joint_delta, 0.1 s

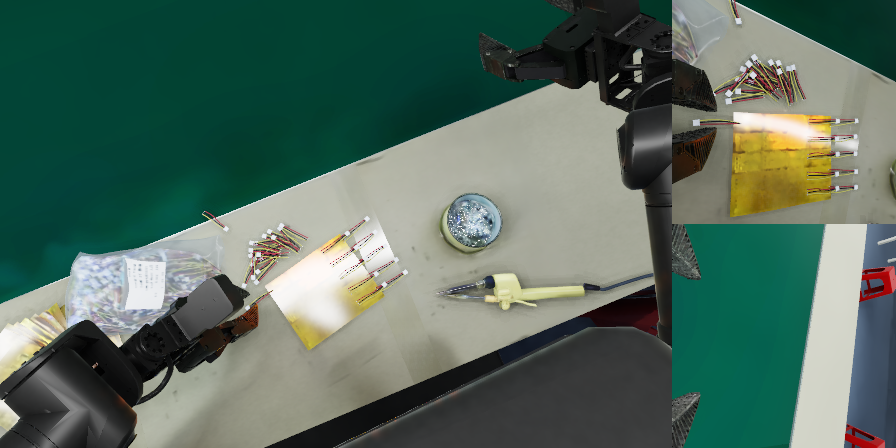R joints 8 -7 -18 -115 12 46 41, 475 -328 218, 76 23 -61, 27 -96 -1, 95. L joints -24 55 -76 -103 21 25 -15, 267 127 37, 14 -50 -86, -97 -24 -2, 16. Camera 176 22 995, 16 -6 -99, -38 -93 0

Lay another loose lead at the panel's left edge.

L415450443497383567400501
